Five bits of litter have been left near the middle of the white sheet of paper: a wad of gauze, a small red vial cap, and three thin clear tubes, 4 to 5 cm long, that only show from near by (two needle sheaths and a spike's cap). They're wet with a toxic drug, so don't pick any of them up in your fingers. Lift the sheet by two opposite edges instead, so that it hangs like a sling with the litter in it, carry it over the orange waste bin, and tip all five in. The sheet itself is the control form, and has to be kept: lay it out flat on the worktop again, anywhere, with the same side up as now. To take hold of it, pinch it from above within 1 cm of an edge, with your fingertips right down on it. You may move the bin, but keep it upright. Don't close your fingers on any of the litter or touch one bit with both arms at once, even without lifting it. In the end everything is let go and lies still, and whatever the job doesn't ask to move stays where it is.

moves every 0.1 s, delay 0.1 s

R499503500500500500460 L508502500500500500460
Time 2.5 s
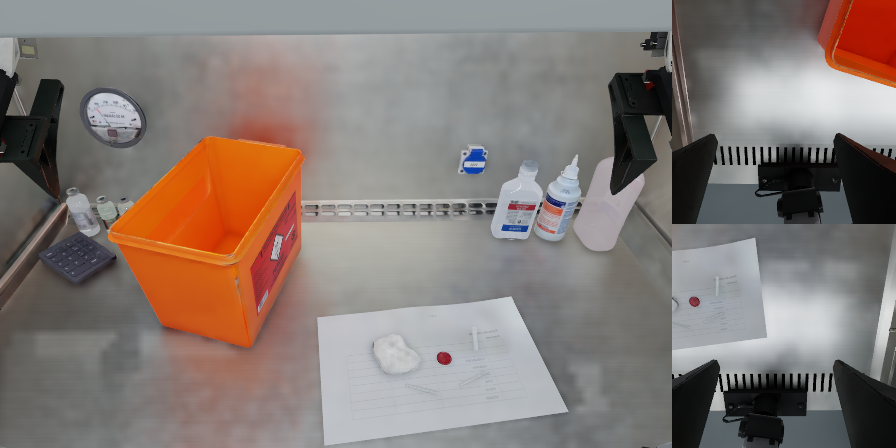C539 R588575351500589546600501498087 L411575351499588547600501500087

R499506501500500500460 L515504499501500500460
R498511501501500500460 L528505498502500499460
R497512502502500500478 L537502497505500499478
R496511499503500500486 L540499495506499499487
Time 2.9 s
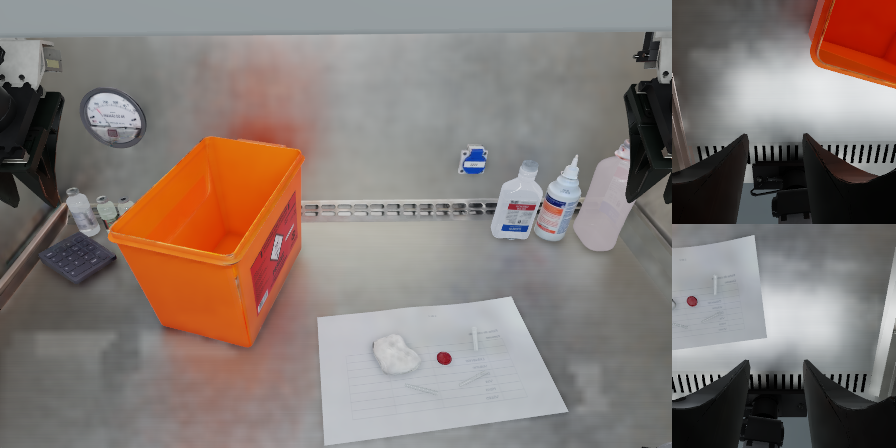C539 R588579352500590544600501498035 L417579351501590544600500496034

R495508499504499500500 L540497494506497498500
R493507498504499500500 L539498495506496498500
R493509499504499500500 L540498496505495498500
R494505499504500500500 L527497496505495498500
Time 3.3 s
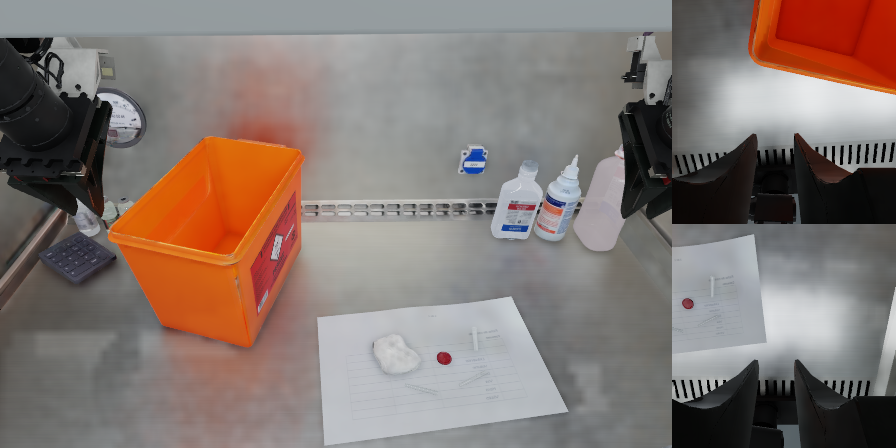C539 R587585352499590544600501499027 L432580349504588546600500492027

R494505499504500500500 L526496497505494498500
R494506500504500500500 L530496497505495498500
R494509499504500500500 L539496496505497497500
R495506499503501500500 L527496498505496497500
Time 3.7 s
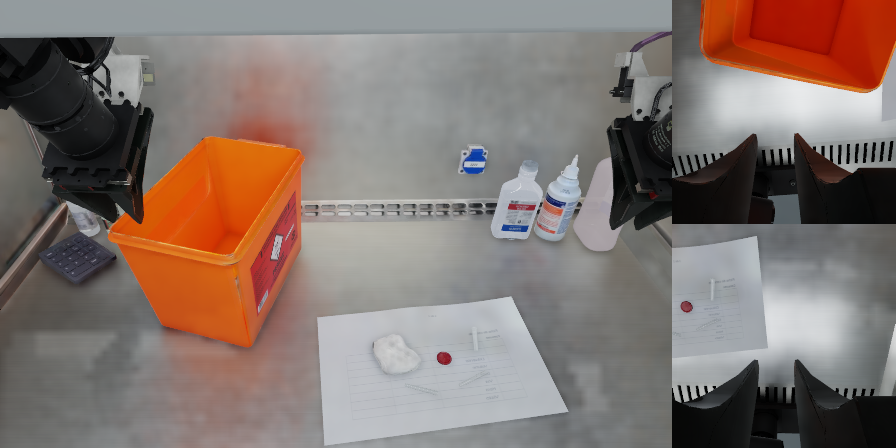C539 R586590352499589545600501501027 L443581347505588548600499491027

R495506499504501500500 L527499500504495498500
R494507500505500500500 L532501500503495498500
R494511499504500500500 L541503500503496498500
R495506499503500500500 L530501503503495498500
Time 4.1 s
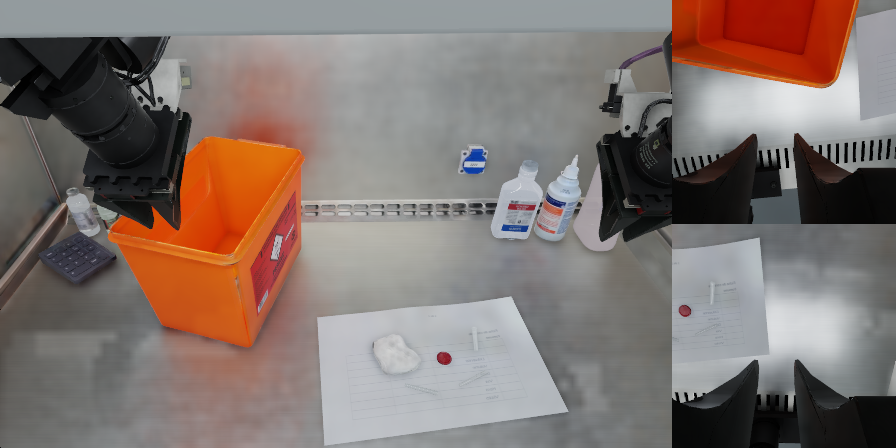C539 R585595353498589546600501502027 L454581344507587549599498489027

R495508500503501500500 L529501504504495498500
R494510501505501500500 L532501504505495497500
R493514500504500500500 L541502502505496497500
R495508499503501500500 L530501503504496497500
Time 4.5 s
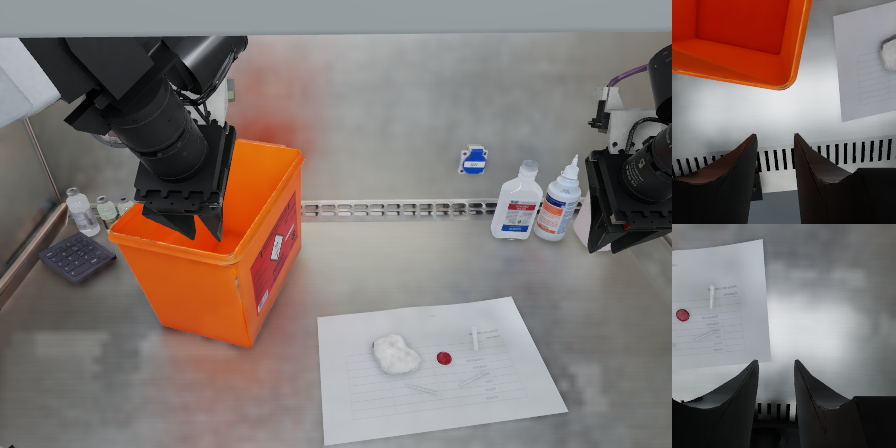C539 R584599353498588547600502502027 L463584343507587549599497489027

R495509500504501500500 L528505504504495498500
R495512501505501499500 L529509505506494497500
R494517500504500499500 L535516504505494498500
R495511499503501500500 L524515503503495500500
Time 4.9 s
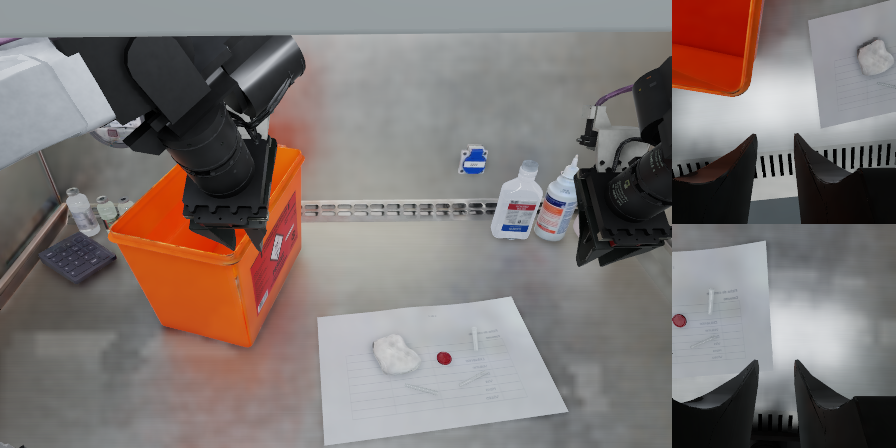C539 R582606354497588548600501503027 L476588343509585551599496490027

R495511500503501500500 L520522504502494501500
R495512501505501500500 L519526505504493501500
R494516500505500500500 L522533504504493501500
R495511499503500500500 L515526503502494502500
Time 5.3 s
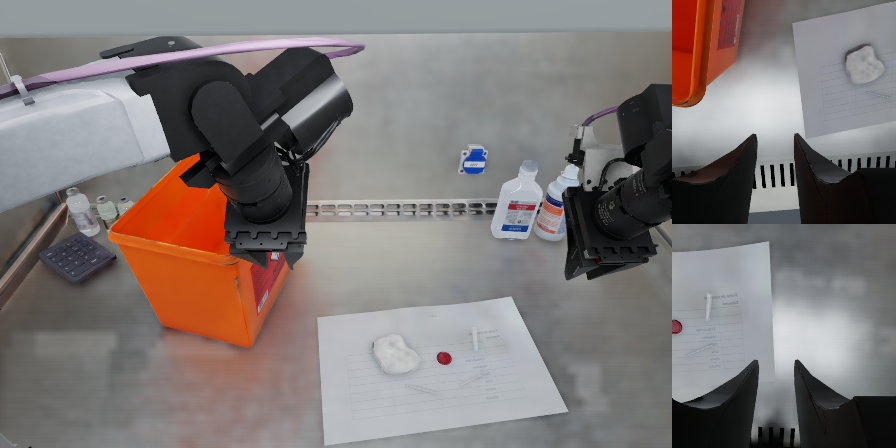C539 R580613354497587549600502504027 L484596343507585553600496493027

R495510500503501500500 L512527504502494502500
R495511502505501500500 L512529506504494501500
R494515501504501500500 L513537505504494502500
R496510499503501500500 L508530503502495502500
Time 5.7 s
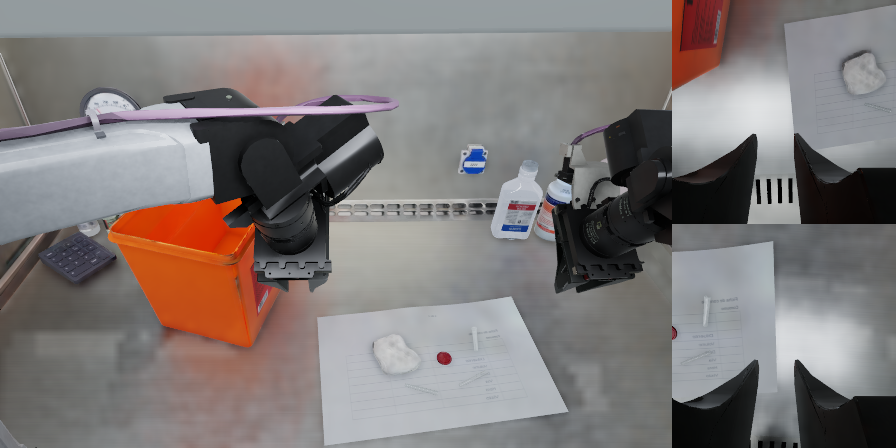C539 R579619354496586551600502505027 L488607343504584554600498497027

R496508500504501500500 L506529504502495502500
R496508502505501499500 L506527505503495501500
R495509501504500500500 L505529505503495502500
R496507501503501500500 L504528503502495503500
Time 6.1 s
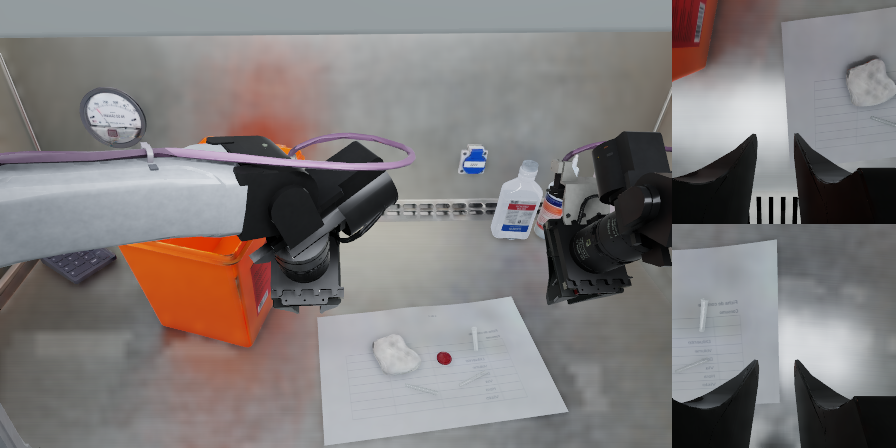C539 R578625354496585552600501506027 L491617344500584554600499500027

R497504501503501500500 L504521504503496502500
R497502502504501500500 L504516504503496501500
R498501502503501500500 L502513503503497501500
R498500501503501500500 L502511503503497501500
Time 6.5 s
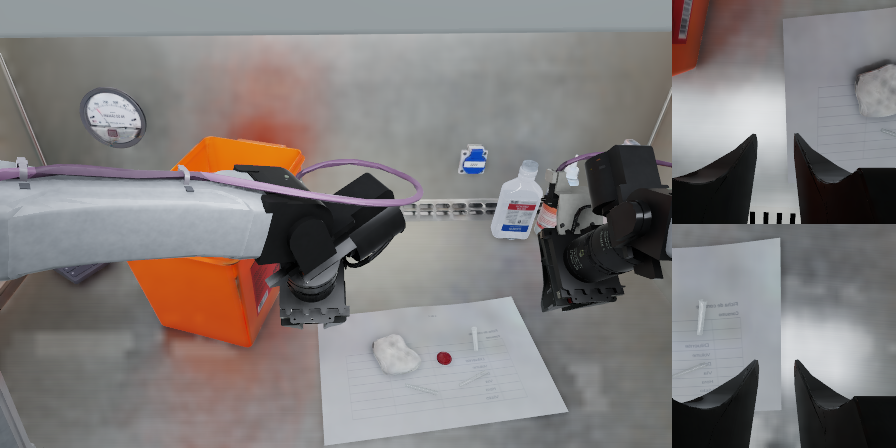C539 R577628353495585552600501507027 L491624344497584554600501503027

R498499502503501500500 L502510503502498501500
R497500502503501500500 L503510503502498501500
R498499502503501500500 L502510503502498501500
R498500502503501500500 L502510503502498501500
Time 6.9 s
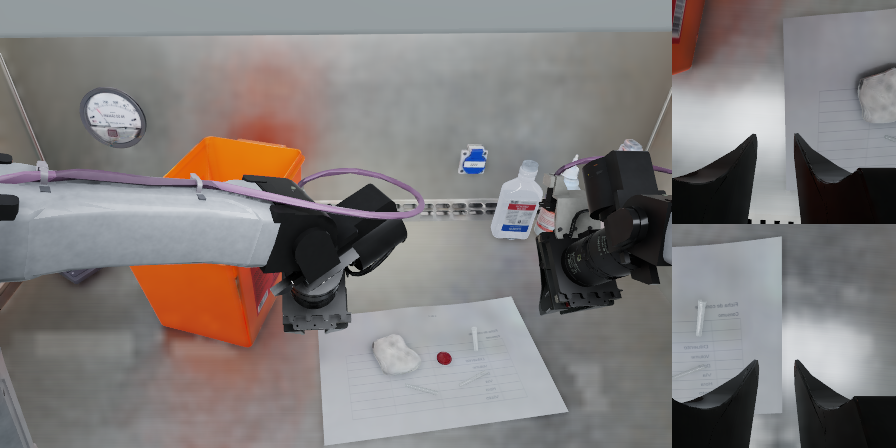C539 R576629353495585553600501507027 L492628345496584554600502504027

R498498502503501500500 L501507502503498501500
R498497502503501500500 L501504502503498500500
R499496502503501500500 L501502502503499500500
R499496502503501500500 L502500502
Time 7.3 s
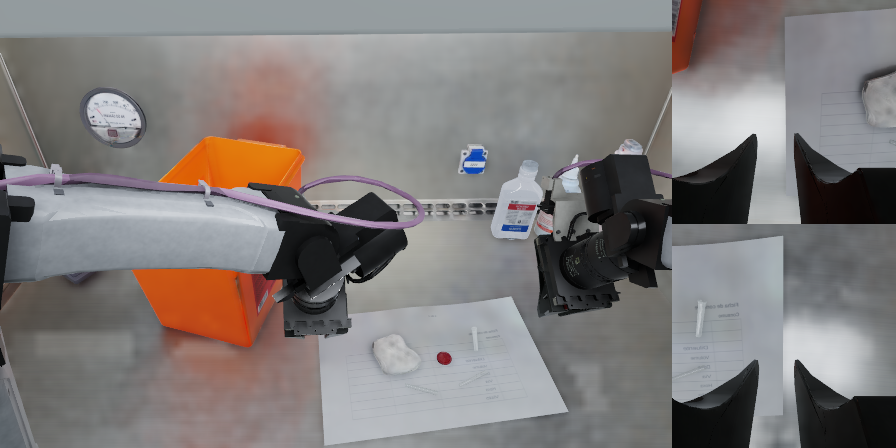C539 R576630353495585553600501507027 L492630345495584554600502505027

R499495503503501500500 L502499502
R499495503503501500500 L502499502
R499495502 L502499502
R500496501
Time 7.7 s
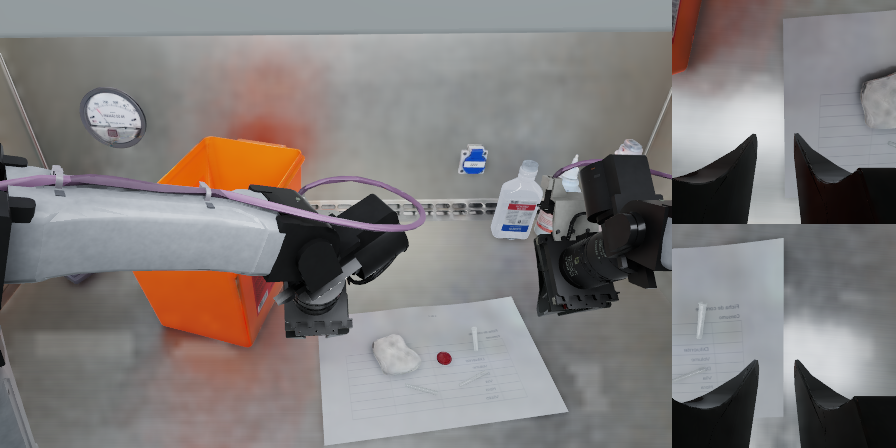C539 R576630354495584554600501507027 L492630345495583555600502505027

hold
hold
hold
hold
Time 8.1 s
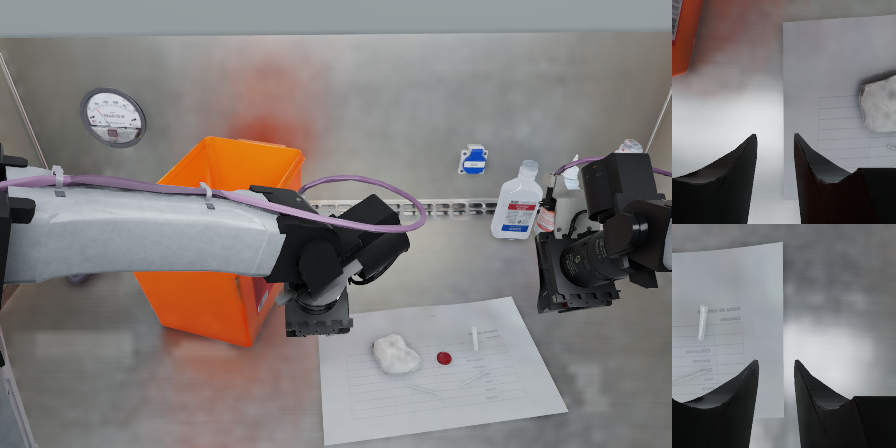C539 R576629354496583555600501506027 L492629345495582556600502506027

R500511499 L502511497
R501521497 L503520495
R502532493 L502531491
R502535492 L501533490
R502532493497499499500 L501528491
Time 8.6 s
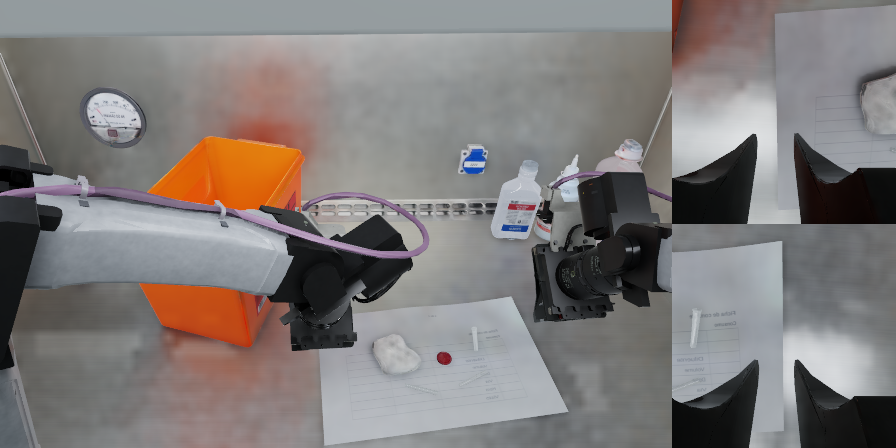C539 R576635354496582557600501506027 L494636344496582557600501505027

R502529493496499499500 L500522494
R503525494496499499500 L500518496
R503522495497499499500 L499515497
R503518496497499500500 L499512498
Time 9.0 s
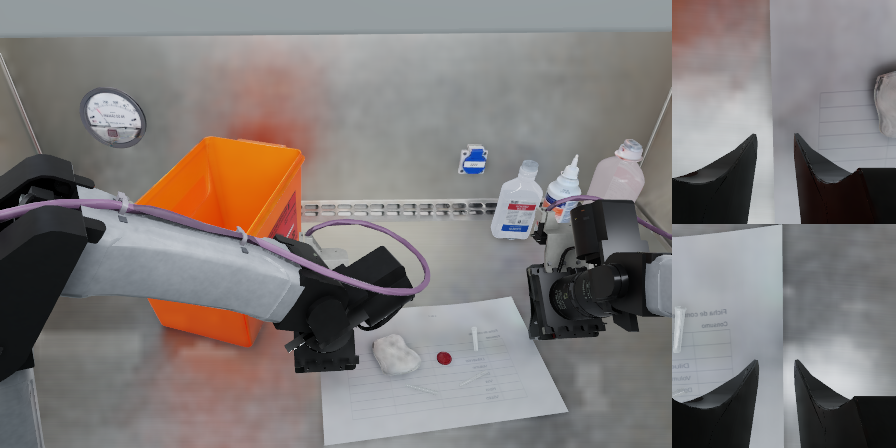C539 R576643353496582557600501506027 L494644342496582557600502505027

R502516496497499500500 L499509499
R501514497497499500500 L499508499
R501515497497499499500 L498509499
R501512497497499500500 L498507499
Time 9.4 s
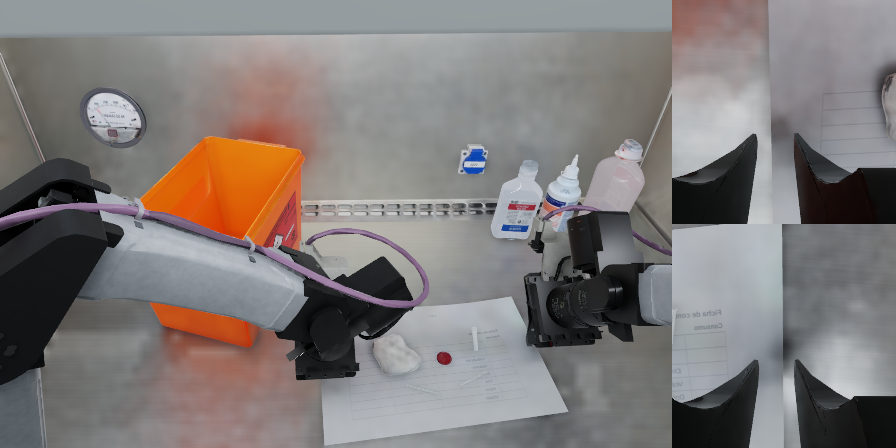C539 R576646352496582557600501506027 L494647342496582557600501506027

R502512497497499500500 L498507499
R502513498497499499500 L499507500
R502512497497499499500 L499506500
R502510496497499499500 L498504499
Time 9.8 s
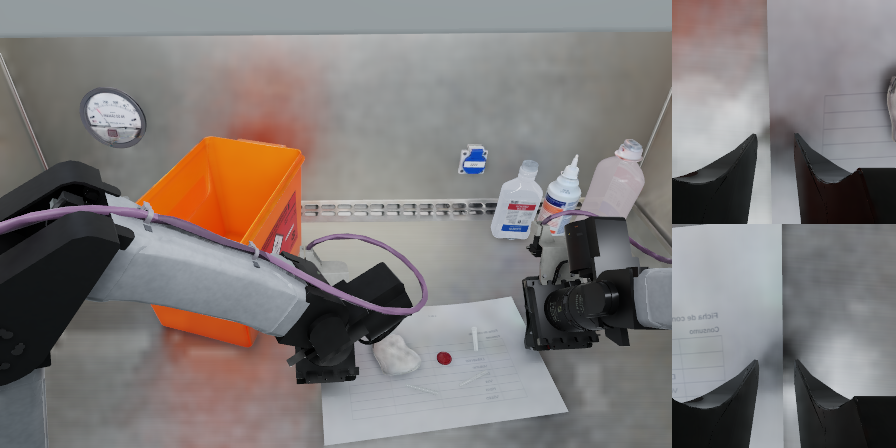C539 R576648353496582557600501506027 L494649342496582557600501506027

R502506497 L498503499
R502505498 L498503499
R503505498 L498503499
R503505498 L498503499
R502504498 L498503499
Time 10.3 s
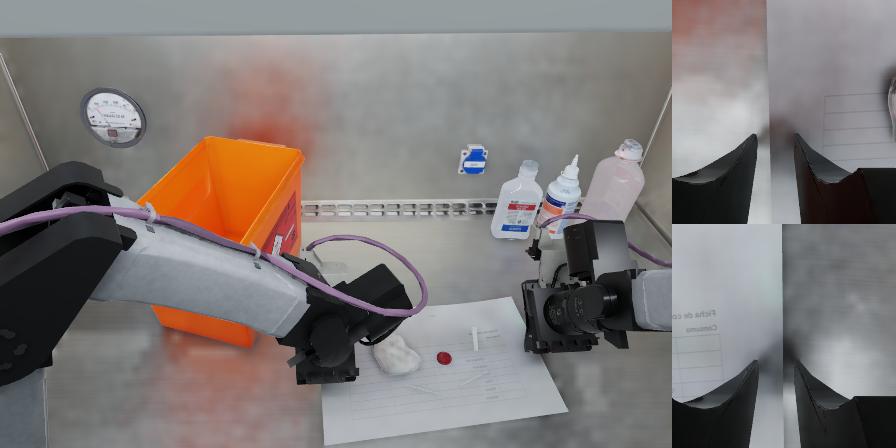C539 R576649352496582557600501506027 L494649342496582557600501506027

R501503499 L498502499
R501503499 L498502499
R501503499 L498502499
R500502499 L498502499
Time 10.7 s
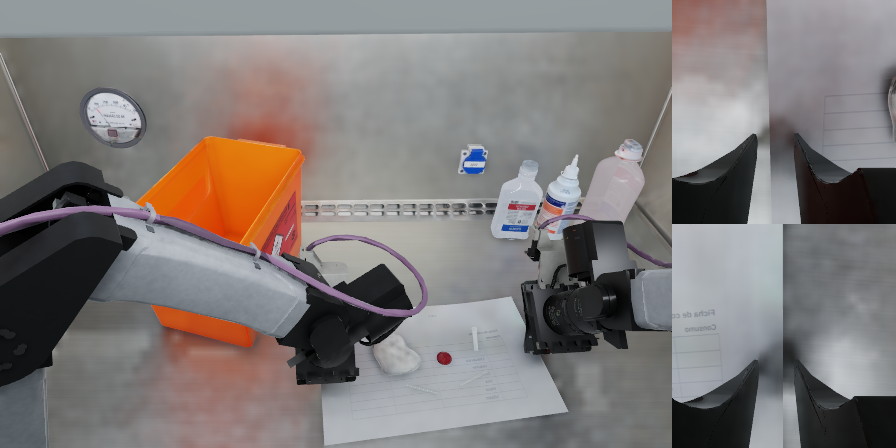C539 R576650352496583556600501507027 L494649342496582557600501506027

R500503499 L498502499
R500503499498500500474 L498502499499499501474
R501503499498500500474 L498502499499499501474
R503503498498501499488 L497502499499500502489
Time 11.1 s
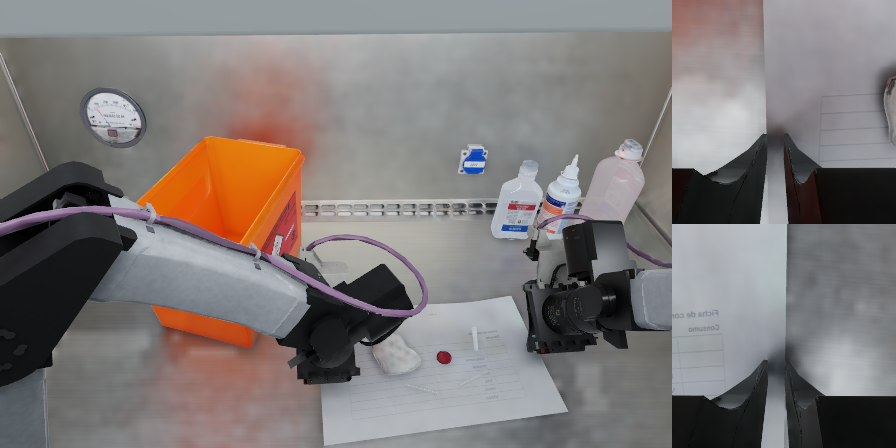C539 R575649352494582556600501508013 L495649342496582557600501506012

R501503498498500500493 L498502499499500501493
R501503498498500500493 L498502499499500501493
R501503498498500500493 L498502499499500501493
R501502498 L499502499
R501502498
R501502498
R501502498
R501502498
R501502498
R501502498
R501502498
R500497499499500501493 L501497500500500499493
R499492500500500502493 L501492501
R496481500500500504493 L502481502501500496493
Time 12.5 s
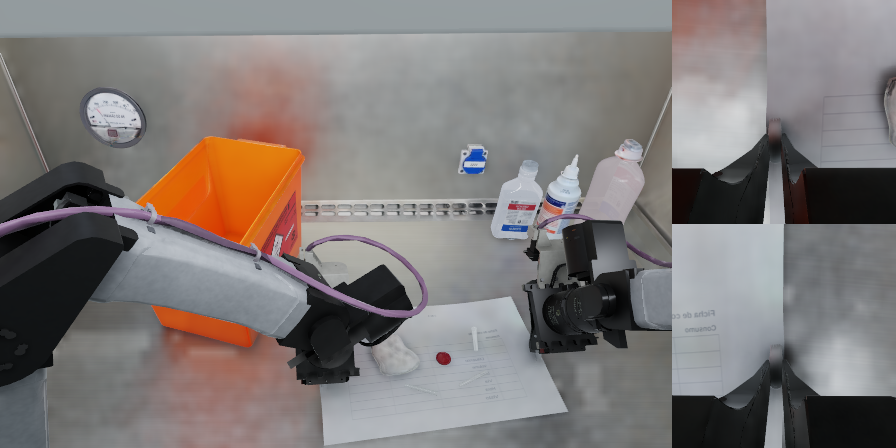C539 R576650352495583556600500508009 L494649342495582557600501506008

R493470501500500506493 L504470503501500493493
R484453507502501511493 L508453507501501488493
R477438516506502514493 L514437512503501483493
R467427522508503517493 L518421522506501479493
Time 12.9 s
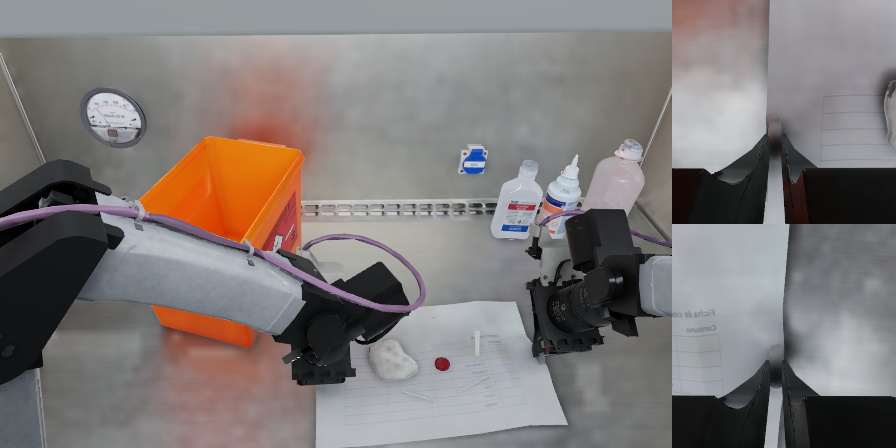C539 R574644348492587549600505507009 L493647340496584554600501506008

R473444518508502514493 L520431521507501481493
R466443516507502515493 L522428522507502480493
R461440511504502517493 L517425521505503480493
R454427516505503520493 L515414525506504477493
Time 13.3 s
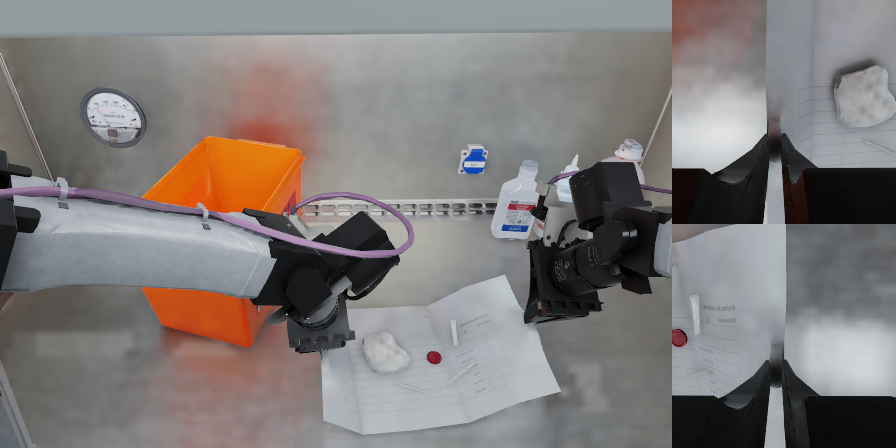C539 R567630352484585550599516505009 L495634344505584554599489508008

R465441515506503517493 L514424521507503479493
R466442512504503517493 L510421518507504479493
R465441508501503518493 L506420516506505479493
R470449510503502515493 L506430515506504482493
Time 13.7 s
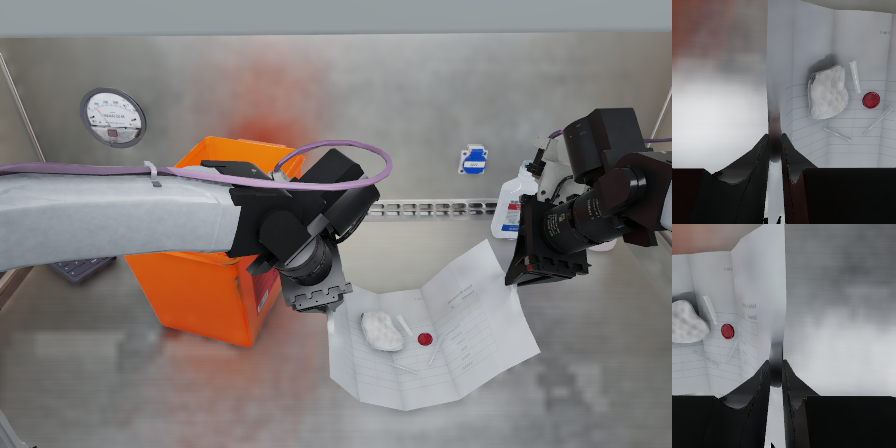C539 R558614356475581552596528503009 L496620350517582554597475508008

R469444511503502516493 L502419515508504479493
R468440508500502517493 L498413513508505478493
R472448508502501514493 L498424511508504481493
R470442509503501516493 L495416511509504479493
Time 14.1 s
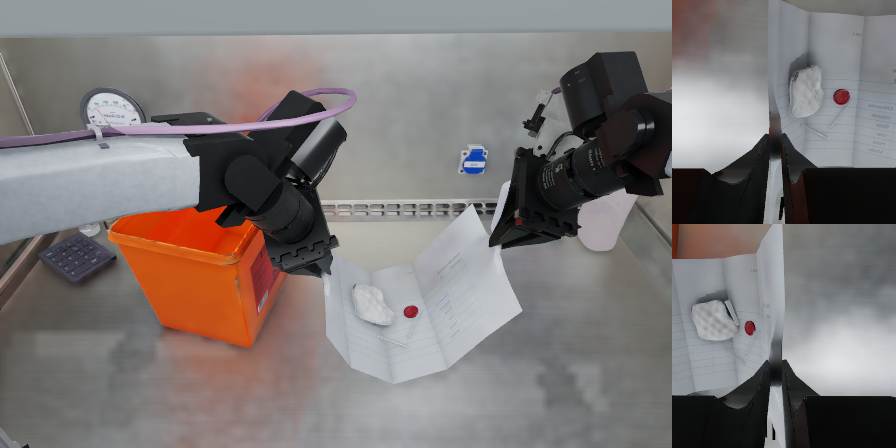C539 R552602359468579553593538501009 L495609354526581553593465509008

R468439507501501517493 L490413510508505478493
R473448507502501514493 L492424508508505481493
R469445507502501516493 L487417508510505480493
R465441506500501517493 L481413506509506479493
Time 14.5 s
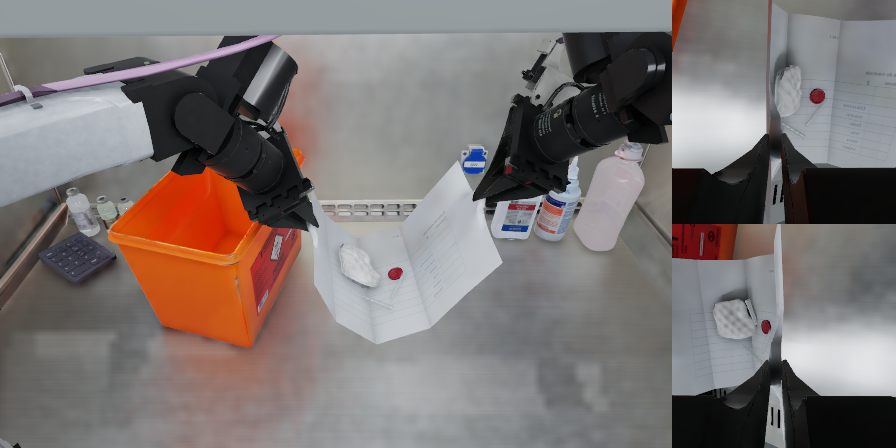C539 R544586363459573555587549500009 L491593360537575554586450510008

R470451506501501514493 L486424504509506482493
R466450507501501515493 L480422505511506481493
R460447508499501516493 L473422504510507481493
R466456506500500514493 L478431502510506484493
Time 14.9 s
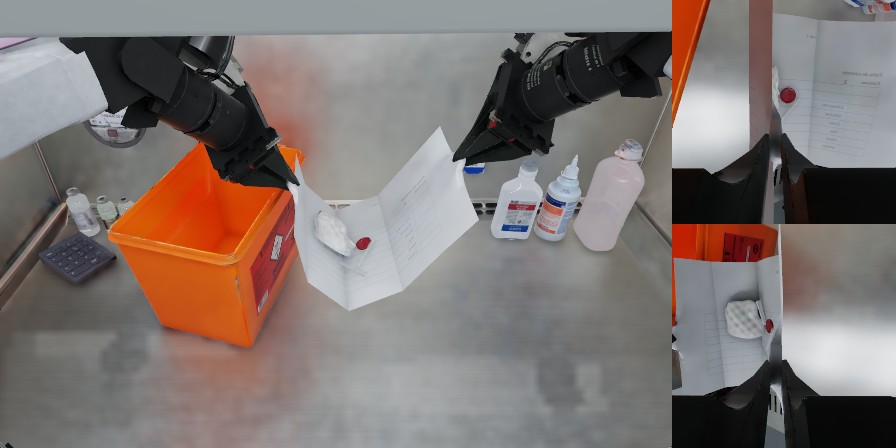C539 R535573368452568556581558499009 L484580365546570554578439512008

R467464504500501513493 L480437501512507486493
R467469504500501512493 L480448499510509489493
R460466507500500512493 L471447503510507489493
R470472506500501510493 L480453502510507491493
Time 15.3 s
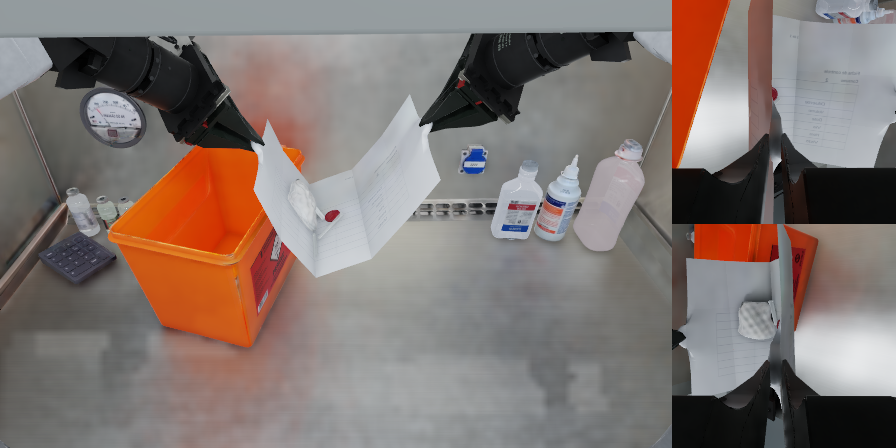C539 R526566371447563556576565499009 L475570369553565555572431512008

R469477506500501510493 L480460501510507492493
R466479508500502510493 L476465503509507493493
R459478511501501511493 L467464507510506493493
R469481508501502508493 L478465503511507495493
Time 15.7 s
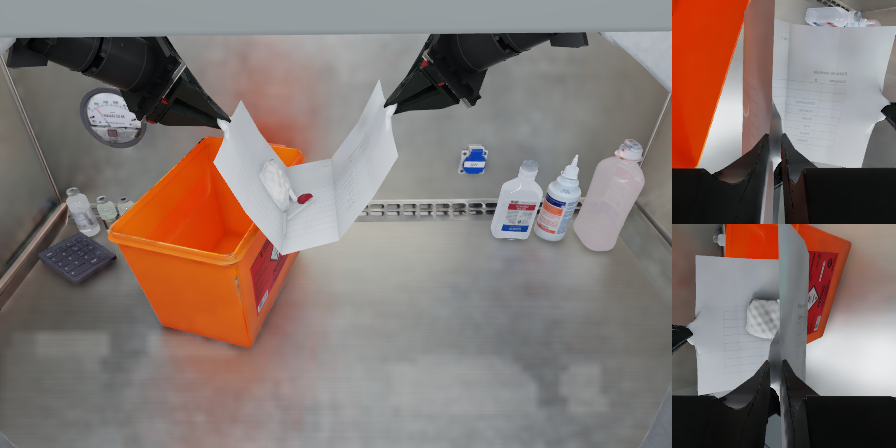C539 R514561376441559555570571499009 L464565374557561555566426513008

R470484508500502509493 L478468502512508495493
R466483510501503510493 L475470502512507495493
R459484512501502511493 L466471506512506495493
R469487507500502508493 L477472502511506496493
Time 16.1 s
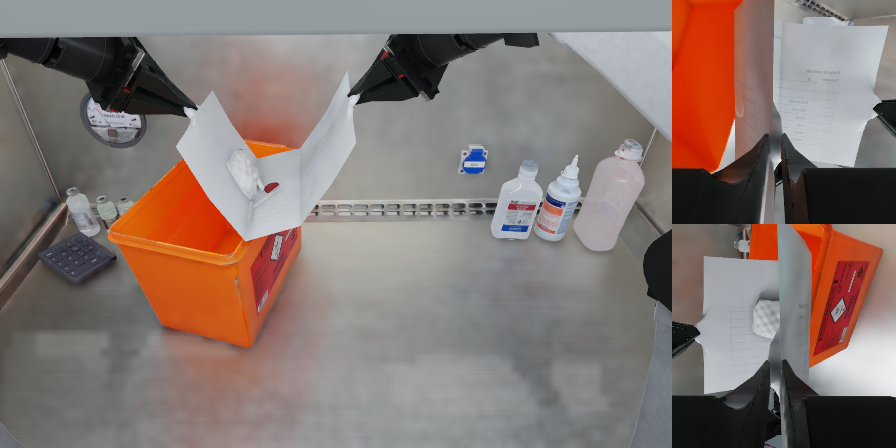C539 R503561381437555555566576499009 L453564379560558555563423513008

R470489508500502509493 L478474502512507496493
R467487511501502511493 L475474502512507495493
R460487512501501513493 L468475506512506494493
R469490507500501510493 L478476503512506496493
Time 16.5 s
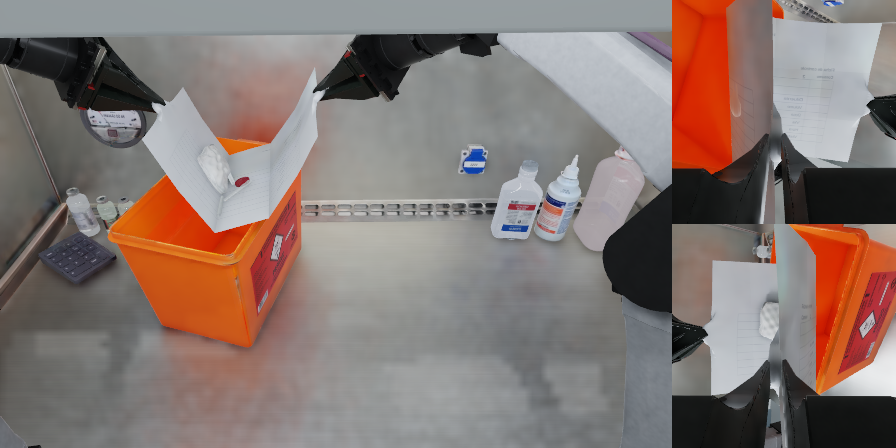C539 R493562386434550556560580499009 L442564383562556555559420514008

R471492506499501510493 L481477503513506496493
R472488507500501511493 L482475501513506495493
R472487507500501511493 L479474501513505495493
R474490505500501510493 L482476501512505496493
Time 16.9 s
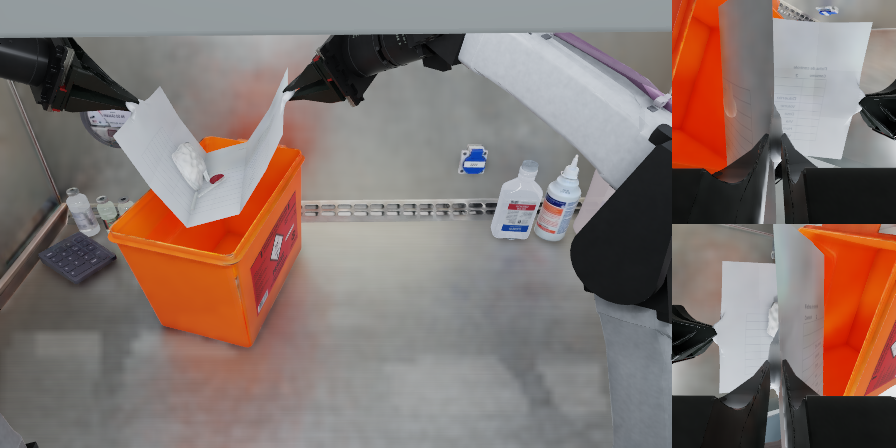C539 R483564390430545556554584499009 L432565387565552555555417514008

R478489504500501509493 L488476500512505497493
R484487501500501507493 L494474498513505498493
R487488501500501507493 L495474497512504498493
R488485501501501507493 L496473497512504498493
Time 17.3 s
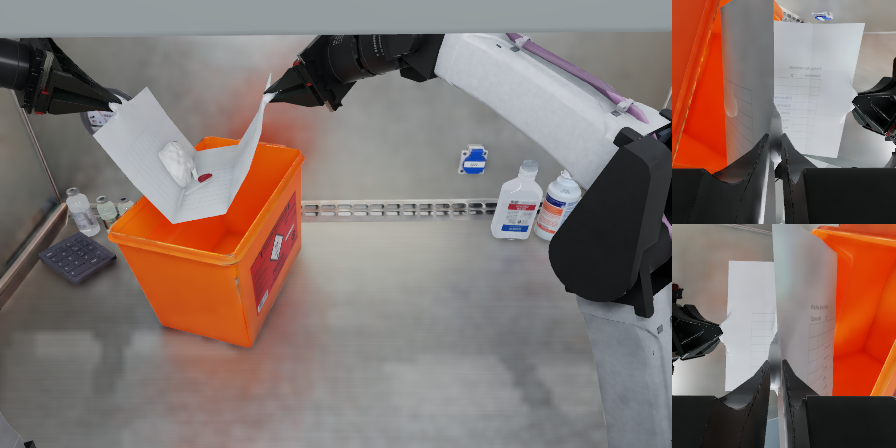C539 R477565392428542555549587498009 L427567389567549556551415513008

R488486500501500507493 L495475497511504498493
R488489500500500506493 L495476497511504498493
R487490500500500506493 L495476497511504499493
R487490500500500506493 L496475497511503499493
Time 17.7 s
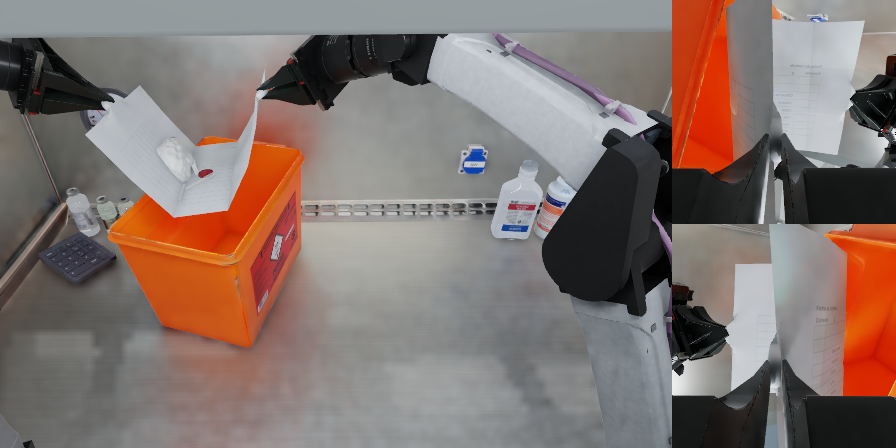C539 R475565394427539556546589498009 L424567390568547556549414513008

R489486498501500506493 L498475496511503499493
R493485497501500505493 L501475495511503500493
R495484497501500504493 L502474495511503500493
R495485497501500504493 L502475496511503501493
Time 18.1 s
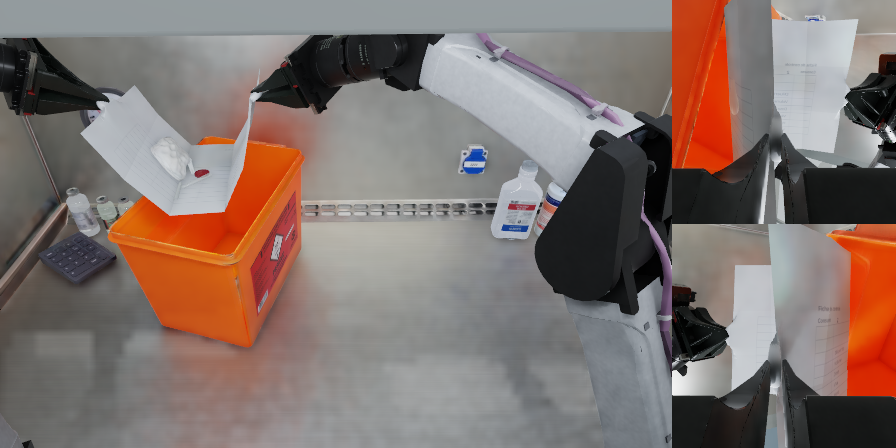C539 R473566395426538556544590497009 L422567391569546556547413513008

R496485497501500504493 L503475496511503501493
R496486496501500503493 L502475495511503501493
R496487496501499503493 L502479495509503501493
R498490497 L502484496507502501493
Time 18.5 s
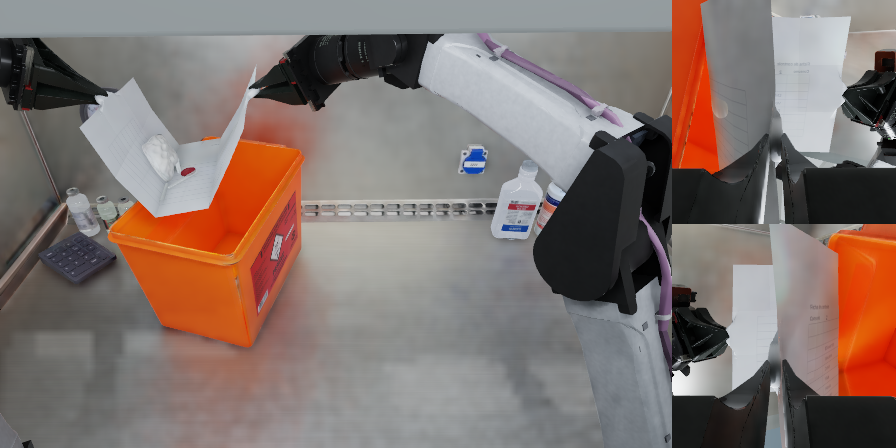C539 R472564394425536556542591498009 L422564391570543557547412508008

R499497499 L502489496504501501493
L502495497
L501495497
L501496497
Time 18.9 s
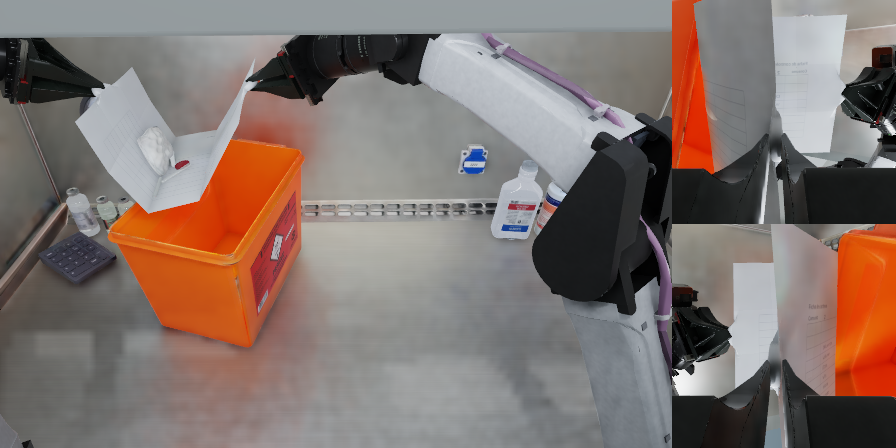C539 R472562394425534556541591499009 L423562390571541558547412504008

L501496498
L501496498
L501496498
L501497498
L501499498
hold
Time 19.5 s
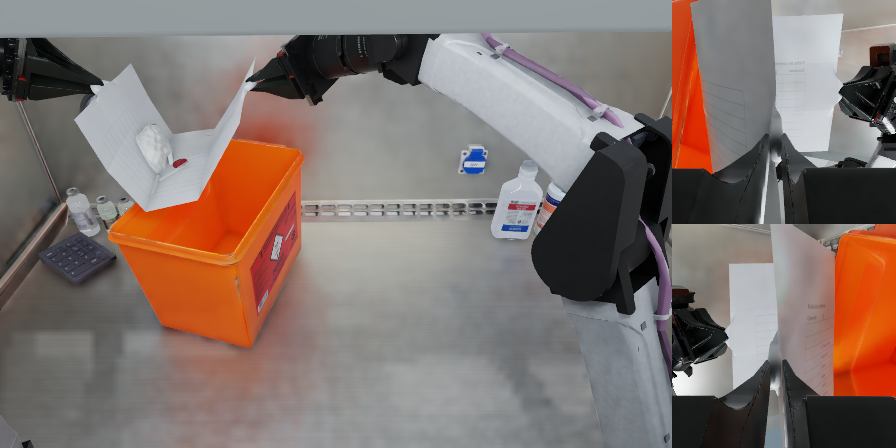C539 R472562394425535556541591498009 L423560390571540558548412503008

hold
L500503501
L500504501
L500503501
L500503501
L500503501
L499503501
L499503501
R502498501503501498493 L501502501501500501493
R503497501505501497493 L502500502504500502493
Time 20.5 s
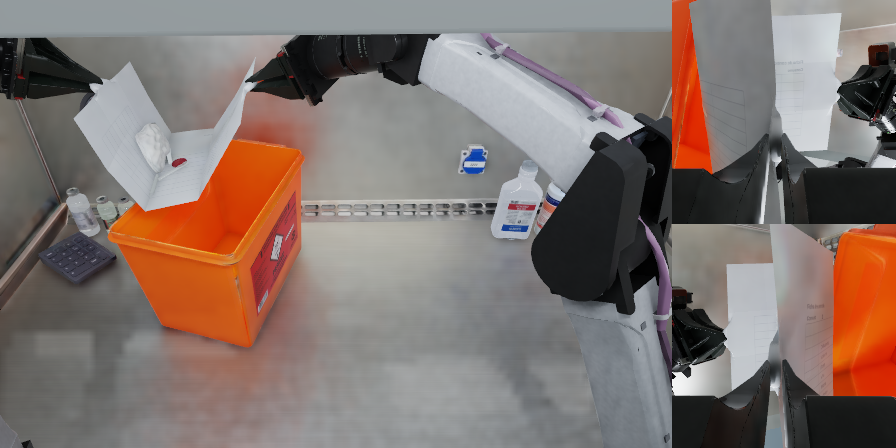C539 R472562394425535556541591498009 L423560390570541558548412503008

R506493502511501494493 L505496503509500506493
R509490503517502491493 L509491502514500509493
R512487502522503489493 L513489500517500511493
R514483500526504489493 L515489498518499512493
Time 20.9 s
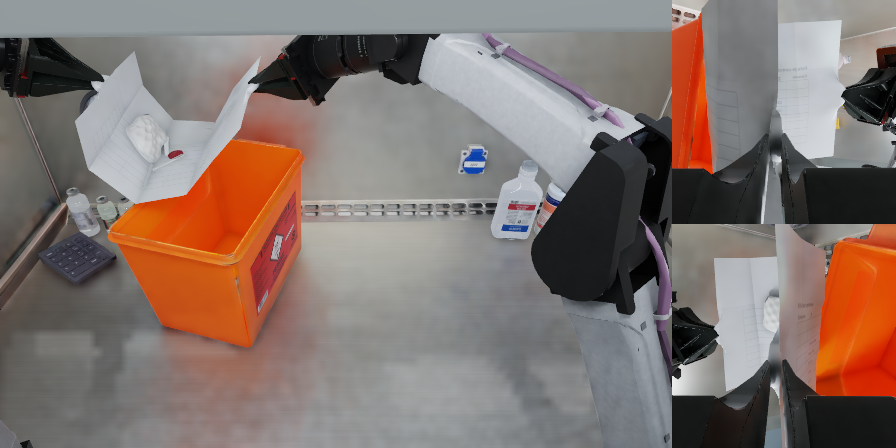C539 R473563395426534558546589505009 L423559392567537564555417491008

R516482495527505489493 L514493497517498511493
R519478491528505489493 L513497497516497510493
R521477489528506490493 L512500497516496509493
R522479489528507490493 L510502497516496508493
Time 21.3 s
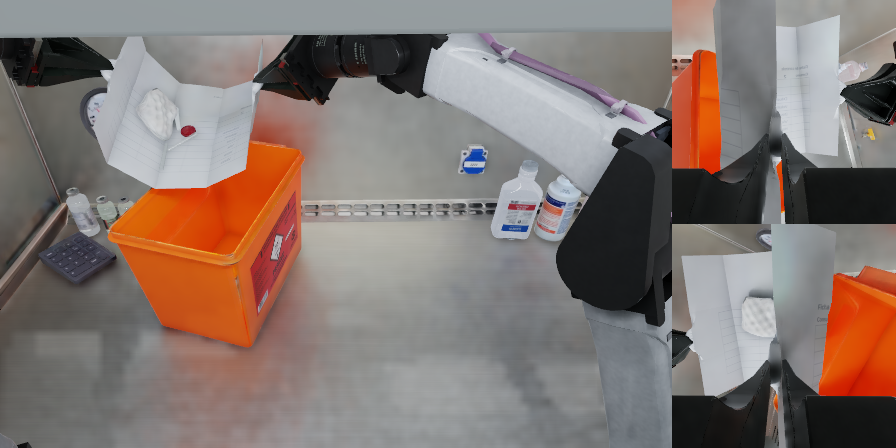C539 R474561396431526567554581525009 L428554390562528573565430472008

R522485488527508491493 L509504495517495508493
R521490488527508491493 L509506494517495507493
R522495487526508492493 L509508491517495506493
R522497486525508493493 L508508491517495505493
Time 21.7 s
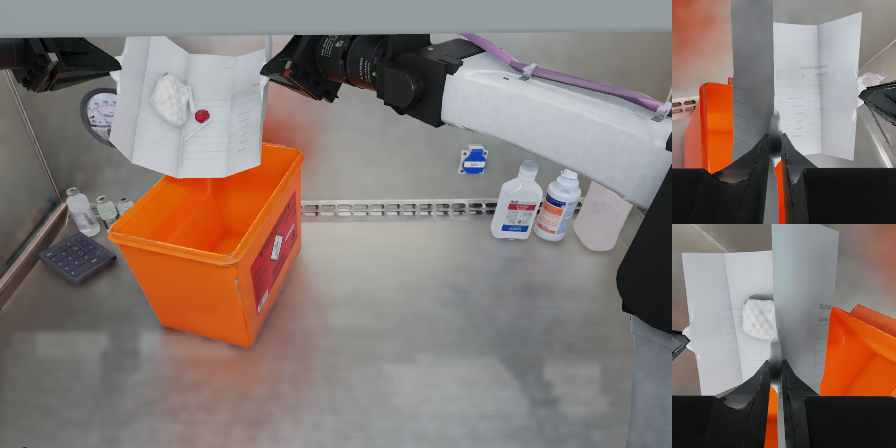C539 R477557393434509575559568543009 L431552388558514580572446457008

R522499483525507495493 L508511489517494504493
R521500481525507496493 L507512489517494503493
R521503479525506496493 L506515487517495502493
R520506478524506497493 L505516487517495502493
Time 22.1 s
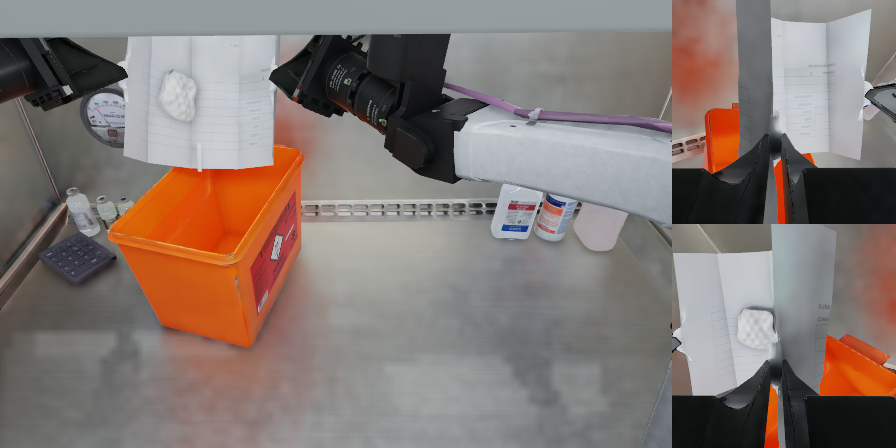C539 R481557389437488577562553558009 L434552383555495584577464447008

R516505484516505496493 L503516492509496500493
R514506485513504496493 L502516494507497499493
R514500485513503499493 L501513495508497499493
R514500483513502500493 L501514494507498499493
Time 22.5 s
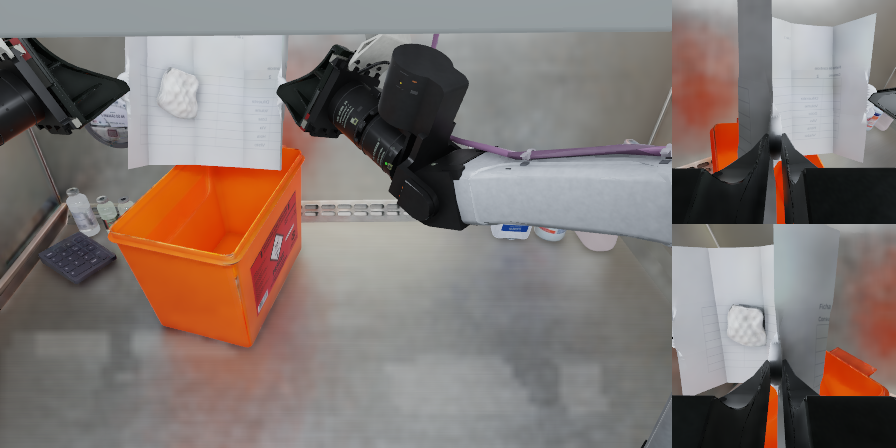C539 R483560385439475575564540566009 L435555378553482583579476444008

R512501483511502499493 L501512495505498498493
R510500485508501499493 L501510497504498498493
R509498485508501499493 L501510497503498498493
R509497484509500500493 L501510497504499499493
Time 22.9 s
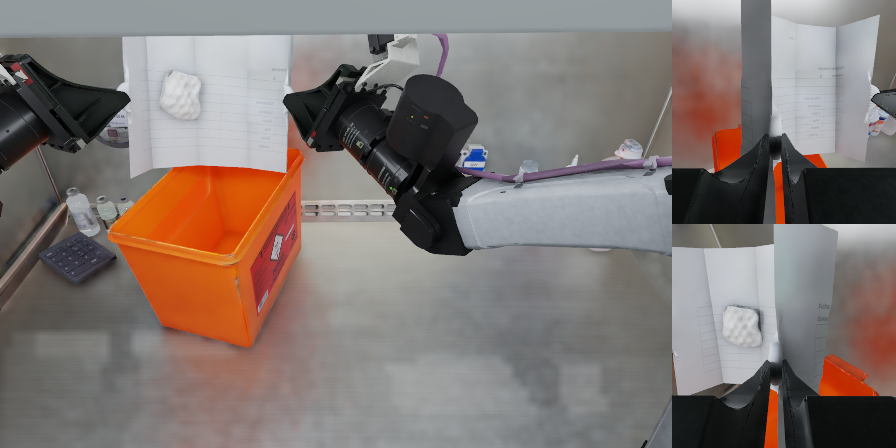C539 R485562383440468573565534568009 L436557375552475581580482443008

R508498483509500500493 L501510496505499499493
R507500485507499499493 L501510497503499498493
R506500488505500499493 L500509500
R505499490503500499493 L499506502499499497493
